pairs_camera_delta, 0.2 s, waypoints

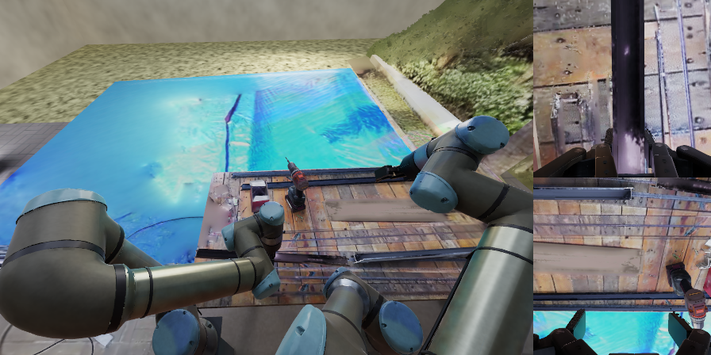R 403 4 693, -1 27 96, -100 3 -2, 88. L 17 321 859, 0 69 72, 6 -72 69, 33. Camera 928, -1 -69 -72

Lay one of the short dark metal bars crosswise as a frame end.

L: position x=-4 y=-7 z=+6 rotation rx=+0.0 ry=+2.5 rz=+2.1 grip=-33
